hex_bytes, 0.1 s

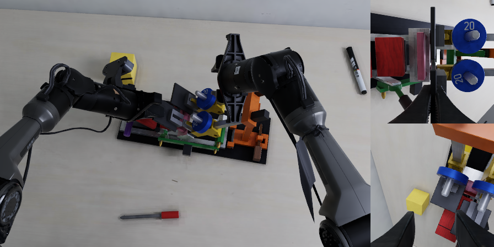R 68 715 410, -33 85 40, -1 42 -91, 39. L -61 795 382, 71 69 13, 70 -70 -13, 5. Camera 951, 0 91 41, 100 0 0

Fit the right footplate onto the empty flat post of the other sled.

8008008008008008009A67F8804805800800800FFF
